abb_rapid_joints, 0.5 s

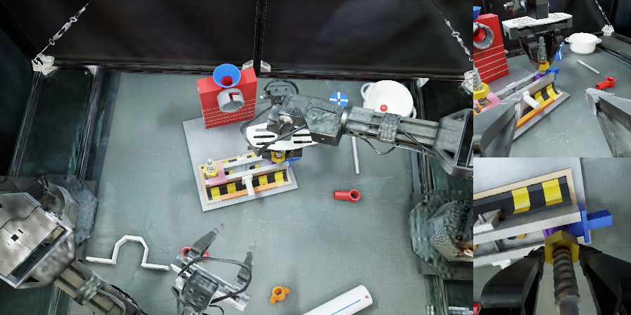R joints -21 19 0 1 70 65, 148 -56 101, 0 0 -100, 8 -100 0, 29. L joints -37 27 11 80 94 -132, -55 31 185, 89 -46 -8, -46 -89 4, 58. Camera -180 24 943, 36 2 -93, 5 -100 0
T_ROB_R: MoveAbsJ [-21.3,19.0,0.0,0.6,70.1,64.7], vmax, fine, tool0;
T_ROB_R: g_MoveTo 29.0;
T_ROB_L: MoveAbsJ [-36.6,26.6,11.2,80.5,94.4,-131.8], vmax, fine, tool0;
T_ROB_L: g_MoveTo 58.2;

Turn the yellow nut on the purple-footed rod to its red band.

T_ROB_R: MoveAbsJ [-20.9,20.0,-1.8,0.5,70.7,0.4], vmax, fine, tool0;
T_ROB_R: g_MoveTo 0.0;
T_ROB_L: g_MoveTo 58.9;
